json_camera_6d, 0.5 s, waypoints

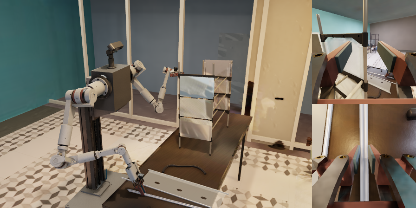R -81 544 1700, 39 90 16, -36 32 -88, 16. L 171 -221 2107, 8 20 -98, -99 8 -7, 50. Camera 1114, 0 -94 -34
{"right": {"position": [-0.081, 0.544, 1.700], "rotation": [0.845, -0.287, -0.451, -0.360, 0.317, -0.877], "gripper": 0.016}, "left": {"position": [0.171, -0.221, 2.107], "rotation": [-0.066, -0.976, -0.208, -0.994, 0.082, -0.068], "gripper": 0.050}}

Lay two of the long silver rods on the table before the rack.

{"right": {"position": [-0.081, 0.501, 1.686], "rotation": [0.818, -0.347, -0.459, -0.357, 0.321, -0.877], "gripper": 0.000}, "left": {"position": [0.172, -0.220, 2.107], "rotation": [-0.067, -0.976, -0.208, -0.994, 0.082, -0.067], "gripper": 0.050}}
